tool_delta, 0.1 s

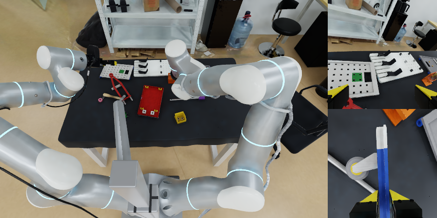R 158 870 723, 26 95 16, 59 -29 75, 12. L -314 759 814, 50 63 59, 86 -37 -34, 85. Camera 965, 1 84 55, 100 -2 0

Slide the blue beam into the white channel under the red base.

R501500498500500500488
